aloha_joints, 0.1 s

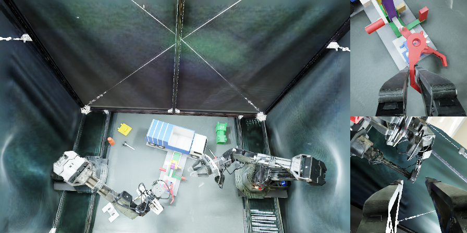R joints -21 -24 54 -67 -50 -76, -22 -88 295, -41 91 -8, -61 -21 77, 32. L joints -32 11 17 44 64 -99, -93 65 133, 49 -41 -77, -68 -73 -5, 7. Camera -218 11 1257, 44 -2 -90, 3 -100 3
[-0.555, 0.187, 0.295, 0.771, 1.121, -1.720, 0.11, -0.370, -0.425, 0.943, -1.177, -0.866, -1.330, 0.51]

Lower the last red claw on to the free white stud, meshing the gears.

[-0.500, 0.200, 0.353, 0.686, 1.021, -1.714, 0.00, -0.318, -0.467, 1.000, -1.112, -0.764, -1.258, 0.50]
